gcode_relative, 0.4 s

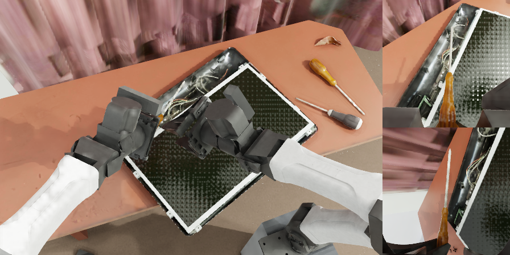R 297 -88 162, 74 38 -55, -41 -38 -83, 55. L 319 -21 127, 48 -49 -73, -72 -70 0, 20. Camera -71 4 973, 41 -15 -90, -35 -94 0

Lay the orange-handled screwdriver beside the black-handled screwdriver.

T1 G91 G1 X22.9 Y12.8 Z-17.9 A0.7 B0.7 C-0.5 S61.7
T2 G91 G1 X0.3 Y-0.9 Z-2.1 A0.2 B0.2 C0.0 S0.0
